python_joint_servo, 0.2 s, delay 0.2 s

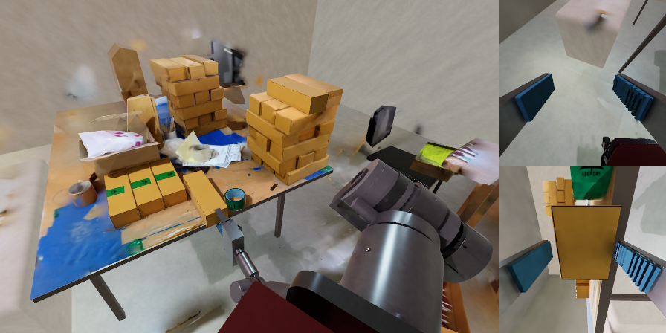R joints 114 -99 107 30 18 45 -118, 485 -512 33, 90 -43 1, 1 0 -100, 74. L joints -78 -89 105 -100 20 43 -23, 465 379 2, 74 2 -67, 2 -100 -1, 74. Torso joints 222. Base. Head -55 35. Camera 22 -62 735, 47 -67 -58, -82 -58 0
right.servo_j([1.987, -1.728, 1.868, 0.519, 0.311, 0.781, -2.060])
right.gripper.move(0.074)
left.servo_j([-1.362, -1.555, 1.831, -1.751, 0.343, 0.758, -0.407])
left.gripper.move(0.074)
torso.move(0.222)
base.move(0.000, 0.000, 0.000)
head.move(-0.956, 0.619)

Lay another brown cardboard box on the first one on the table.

right.servo_j([1.887, -1.768, 1.873, 0.734, 0.311, 0.669, -2.089])
head.move(-0.954, 0.619)
